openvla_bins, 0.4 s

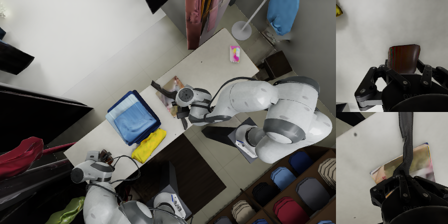R 86 -59 1108, 0 6 100, -97 23 -1, 0. L -419 317 1102, 0 8 100, -71 70 -5, 80. Camera 1129, 0 -7 -100

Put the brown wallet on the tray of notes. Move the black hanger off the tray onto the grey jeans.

127 128 128 128 128 128 155 128 128 128 128 128 128 119
